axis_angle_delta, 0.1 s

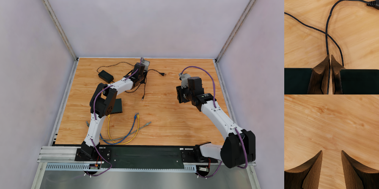R 324 -209 138, 65 24 -72, 35 -94 0, 34. L 528 21 49, 74 -31 -60, -39 -92 -1, 2. Camera -152 20 963, 51 1 -86, 1 -100 0

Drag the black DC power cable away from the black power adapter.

right position: 0.0 0.0 0.0; rotation: -0.59 0.51 -0.62 0.1; gripper: 3.4
left position: -0.6 0.0 -2.2; rotation: 0.19 0.86 -0.47 1.9; gripper: 0.0
